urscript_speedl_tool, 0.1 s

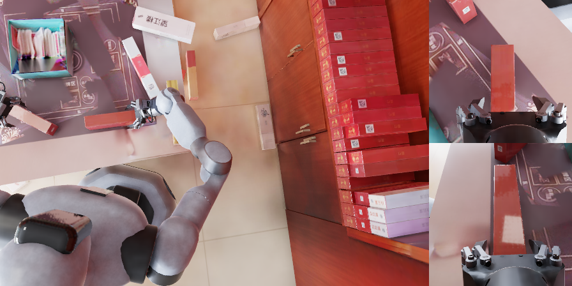R -154 1510 247, -61 79 -9, -14 0 99, 75. L -567 1449 231, 21 97 -10, -45 0 -90, 85. Camera 1573, 15 98 9, 99 -15 0

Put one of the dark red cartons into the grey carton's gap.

speedl(in_tool([0.004, 0.004, 0.002, 0.00, 0.00, 0.00]), a=5) # right
rq_move(156) # right
speedl(in_tool([-0.185, -0.029, 0.018, -0.04, -0.02, 0.14]), a=5) # left
rq_move(17) # left
